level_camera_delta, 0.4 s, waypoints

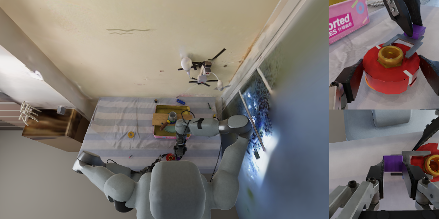R 88 1240 187, -7 85 -51, -99 1 13, 26. L 27 1266 191, 78 34 52, 55 0 -84, 68. Camera 1293, -1 90 43, 100 1 0

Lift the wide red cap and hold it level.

R501502501500500500485 L500500500500500501485
